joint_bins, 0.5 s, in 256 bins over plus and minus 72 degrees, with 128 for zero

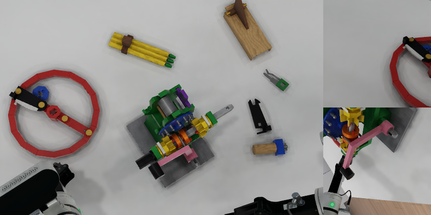R joints 29 71 -163 -85 -17 -40 169, 182 -62 130, -7 86 -50, -46 -47 -75, 30. L joints -18 -103 155 101 15 -88 -106, 314 265 45, 57 32 -76, 47 -88 -2, 15. Camera 165 64 935, 27 -3 -96, -11 -99 0

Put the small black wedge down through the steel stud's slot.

128 128 128 128 128 128 128 129 128 127 128 123 129 131 127 0
